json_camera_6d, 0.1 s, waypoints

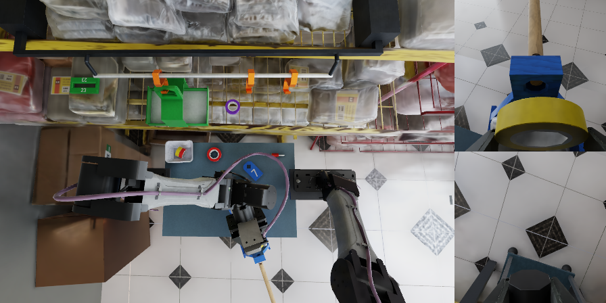R 178 566 604, 11 37 92, -95 32 -2, 22. L 73 258 651, 27 89 36, -95 31 -6, 51. Camera 775, -2 -13 -99
{"right": {"position": [0.178, 0.566, 0.604], "rotation": [0.303, 0.870, -0.388, -0.947, 0.321, -0.020], "gripper": 0.022}, "left": {"position": [0.073, 0.258, 0.651], "rotation": [0.162, 0.322, -0.933, -0.949, 0.312, -0.057], "gripper": 0.051}}

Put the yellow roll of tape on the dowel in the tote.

{"right": {"position": [0.177, 0.567, 0.605], "rotation": [0.305, 0.867, -0.393, -0.946, 0.322, -0.025], "gripper": 0.020}, "left": {"position": [0.074, 0.258, 0.647], "rotation": [0.151, 0.318, -0.936, -0.950, 0.307, -0.049], "gripper": 0.010}}
